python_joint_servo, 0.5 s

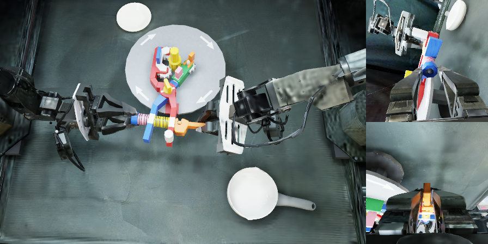R joints 10 -4 32 -13 32 -155, -49 -55 126, 3 50 -86, -100 7 0, 10. L joints -4 15 71 4 -84 70, -32 91 129, -13 -99 -2, -34 7 -94, 26. Camera -263 -23 776, 33 1 -95, 2 -100 0
right.servo_j([0.167, -0.069, 0.566, -0.234, 0.557, -2.709])
right.gripper.move(0.010)
left.servo_j([-0.072, 0.253, 1.240, 0.062, -1.469, 1.227])
left.gripper.move(0.026)

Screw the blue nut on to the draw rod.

right.servo_j([0.174, -0.070, 0.566, -0.239, 0.561, -2.703])
right.gripper.move(0.000)
left.servo_j([-0.066, 0.359, 1.228, 0.070, -1.606, 2.059])
left.gripper.move(0.022)
